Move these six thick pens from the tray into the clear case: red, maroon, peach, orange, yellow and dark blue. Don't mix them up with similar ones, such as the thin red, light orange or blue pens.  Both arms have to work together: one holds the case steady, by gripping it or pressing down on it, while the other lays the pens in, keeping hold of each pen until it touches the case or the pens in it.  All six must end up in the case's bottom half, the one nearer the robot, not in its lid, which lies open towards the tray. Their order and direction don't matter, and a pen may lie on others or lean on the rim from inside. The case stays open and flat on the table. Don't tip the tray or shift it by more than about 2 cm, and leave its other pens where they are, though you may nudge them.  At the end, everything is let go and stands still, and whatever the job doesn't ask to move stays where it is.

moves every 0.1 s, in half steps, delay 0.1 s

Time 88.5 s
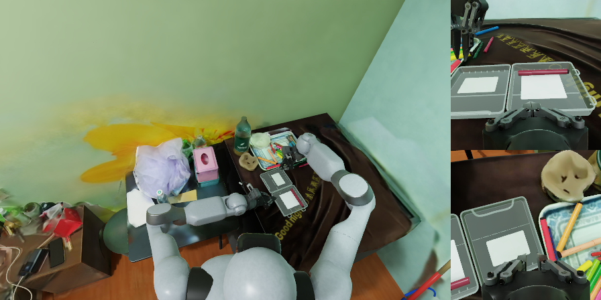C552 R574778442482597515478481596018e605680345 L571787395579550534539500408001e427731340

R493516549499478485500 L497510497
R495522535502490493500 L497508497
R506516517 L497508497
R504502505 L497508497
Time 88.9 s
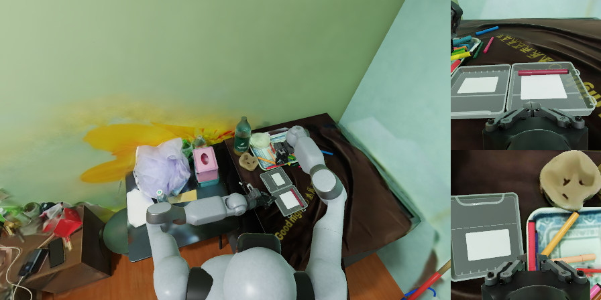C552 R573782448485598513469483594018e593685351 L571787395579550534539500408001e427731341

R503496501 L497508497
R503496501 L497508497
R503494503 L497508497
R503494503 L497508497
R503494503 L497508497
R501496502 L497508497
R501496502 L497508497
R501496502 L497508497
R501494502 L497508497
R501496502 L497508497
R501496502 L497508497
R501496502 L497508497
R501496502 L497508497
R501496502 L497508497
R501496502 L497508497
R501496502 L497508497
R501496502 L497508497
L497508497
L497508497
L497508497
L497508497
R498508501 L497508497
R497518503 L497508497
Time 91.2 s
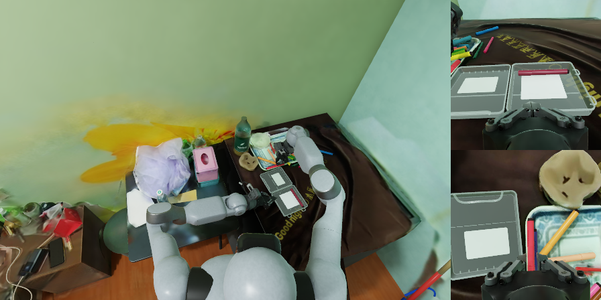C552 R574781448486598514469482594018e592686351 L571787395579550534539500408001e427731341

R497528503 L497508497
R496532501 L497508497
R498526501 L497508497
R498518501 L497508497
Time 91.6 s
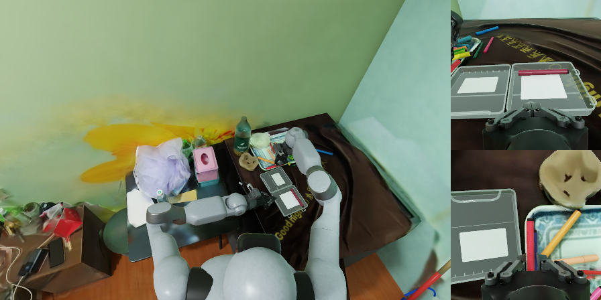C552 R573786449485598514469482594018e590689352 L571787395579550534539500408001e427731341

R500510500 L497508497
R500506500 L497508497
R500506500 L497508497
R499506498 L497508497
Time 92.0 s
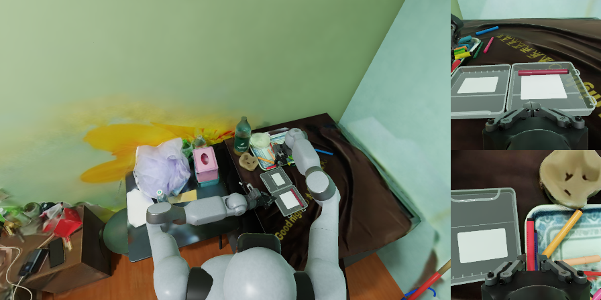C552 R573787449486598514470482594018e590690352 L571787395579550534539500408001e427731341

R499506498 L497508497
R499504498 L497508497
R499504498 L497508497
R499504498 L497508497
R499504498 L497508497
R499504498 L497508497
R499504498 L497508497
R499504498 L497508497
R499504498 L497508497
L497508497
L497508497
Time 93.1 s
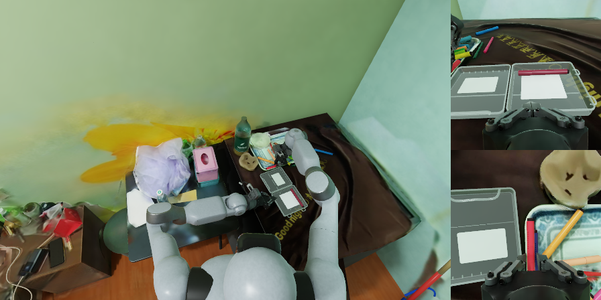C552 R573787449485598514469482594018e590690352 L571787395579550534539500408001e427731341

L497508497
L497508497
R499500498500500500490 L497508497
R499500498500500500490 L497508497
R502500499500500500494 L497508497
R507498502 L497508497
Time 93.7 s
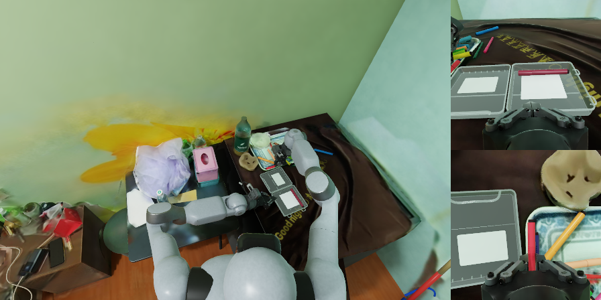C552 R572788449485598514469482593012e590690352 L571787395579550534539500408001e427731341

R507482502 L497508497
R506466500 L497508497
R511448488503518501504 L497508497
R514444474504534505500 L497508497
